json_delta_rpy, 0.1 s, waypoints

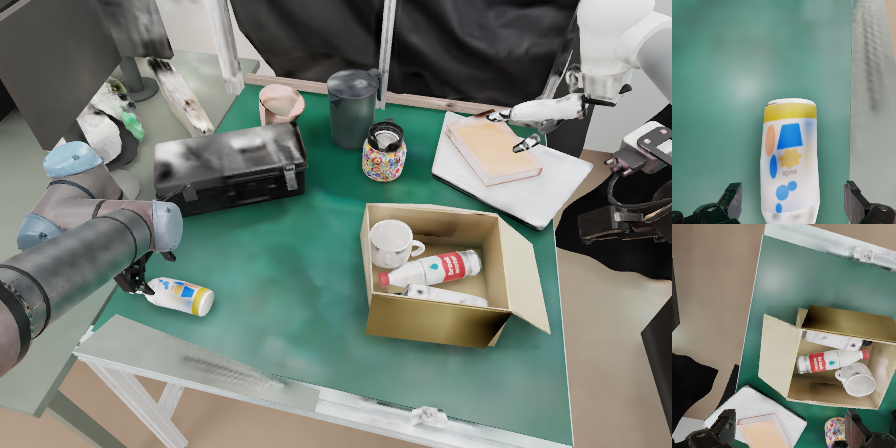R 375 -357 433, 49 1 -87, -1 100 0, 87. L 542 360 92, -6 -20 -98, -96 28 0, 81. Camera 0 -1 892, 65 0 -76, 0 -100 0

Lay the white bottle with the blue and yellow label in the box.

{"left": {"position": {"x": 0.0, "y": -2.0, "z": -5.0}, "rotation": {"roll": 0.0, "pitch": 0.1, "yaw": 0.1}}}
